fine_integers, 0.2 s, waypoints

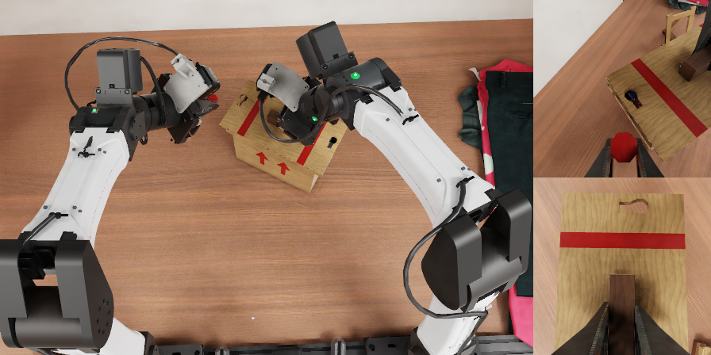R 402 -14 185, 25 43 -87, 86 -50 0, 18. L 435 116 200, 46 -68 -57, -86 -50 -9, 16. Camera 24 31 896, 36 -1 -93, -4 -100 0
40193,-1437,18529,-24362,-13990,-6517,1781,43512,11640,20037,21289,-12870,11725,1609

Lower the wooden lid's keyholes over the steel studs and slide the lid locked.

40309,-1396,17367,-24439,-13947,-6447,0,43475,11697,19981,21287,-12876,11729,0
